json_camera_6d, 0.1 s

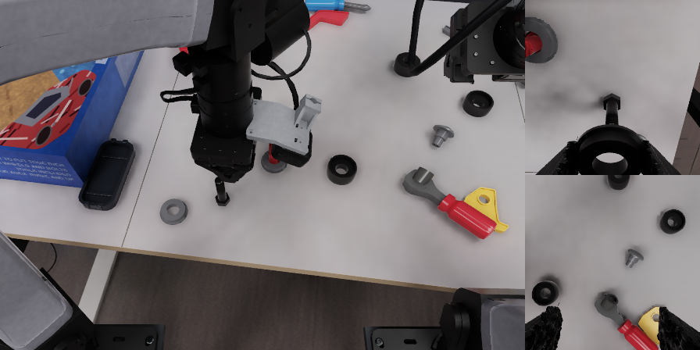R 238 -119 468, 3 3 100, 100 3 -3, 61. L -39 -15 545, 0 54 84, -12 84 -53, 40. Camera 555, -1 -53 -85
{"right": {"position": [0.238, -0.119, 0.468], "rotation": [0.027, -0.999, 0.031, 0.999, 0.026, -0.032], "gripper": 0.061}, "left": {"position": [-0.039, -0.015, 0.545], "rotation": [0.992, 0.104, -0.064, -0.122, 0.838, -0.532], "gripper": 0.040}}

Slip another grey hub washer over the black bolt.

{"right": {"position": [0.238, -0.119, 0.468], "rotation": [0.025, -0.999, 0.032, 0.999, 0.024, -0.033], "gripper": 0.061}, "left": {"position": [-0.052, -0.017, 0.541], "rotation": [0.992, 0.106, -0.074, -0.129, 0.842, -0.524], "gripper": 0.000}}
